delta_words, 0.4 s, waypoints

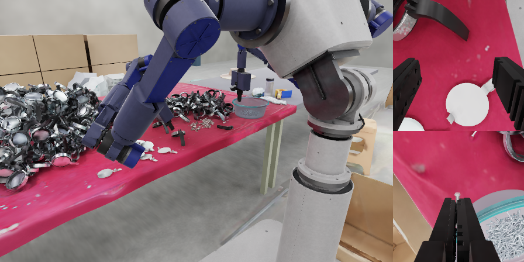R 234 351 1329, 0 100 0, -28 0 96, 1. L -118 373 981, 39 87 30, 54 4 -84, 41. Camera 483, 0 38 93, 100 1 0

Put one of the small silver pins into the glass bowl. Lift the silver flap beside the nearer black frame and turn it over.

R right 3 up 1 away 2 ccw 1 close 1 L down 3 near 3 cw 6 tipleft 3 open 31
